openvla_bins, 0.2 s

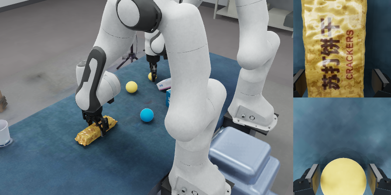R 36 -118 1564, 1 81 59, 8 59 -81, 54. L -217 143 1206, 2 83 56, 77 34 -53, 74. Camera 836, 0 -81 -58

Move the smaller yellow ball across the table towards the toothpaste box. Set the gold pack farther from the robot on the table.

128 128 128 128 128 128 229 128 128 128 128 128 128 255
